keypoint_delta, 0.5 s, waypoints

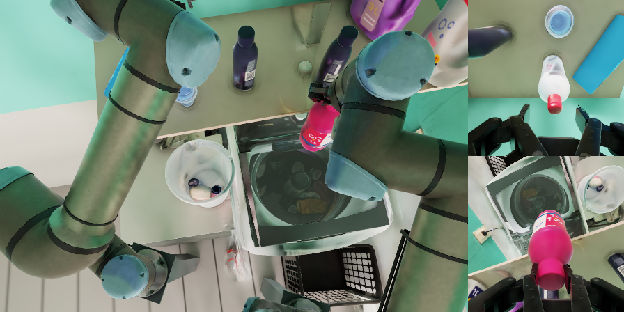R 214 575 304, 11 93 35, -97 3 22, 38. L -135 515 511, -5 91 42, -99 0 -12, 67. Camera 757, -1 95 30, 100 1 0

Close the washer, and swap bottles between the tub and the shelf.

R374670474462504502536500490 L585500436569500543556499433
